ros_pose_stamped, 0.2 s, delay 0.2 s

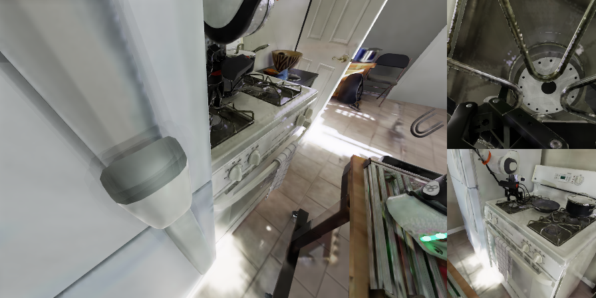R 648 104 20, 0 0 -100, -18 98 0, 84. Camera 373 435 276, 40 -60 -70, -82 -57 2
pose: {position: {x: 0.6483, y: 0.1039, z: 0.0200}, orientation: {x: -0.091, y: 0.996, z: -0.002, w: 0.000}}
gripper: {position: 0.0843}

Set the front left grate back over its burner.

pose: {position: {x: 0.6519, y: 0.1043, z: 0.0201}, orientation: {x: -0.092, y: 0.996, z: -0.001, w: -0.003}}
gripper: {position: 0.0879}
